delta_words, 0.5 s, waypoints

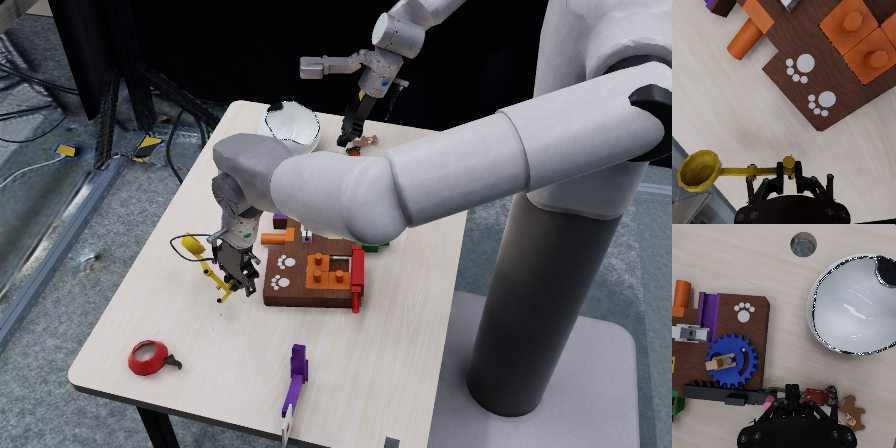R 13 890 1086, -40 91 -6, -7 4 100, 0. L -175 909 736, -18 98 11, 72 21 -66, 14. Camera 984, 0 72 69, 100 0 0

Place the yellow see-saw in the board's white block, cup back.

R down 1 near 3 tipaway 0 L right 71 up 25 away 60 tipaway 22 ccw 15 tipright 18 close 14
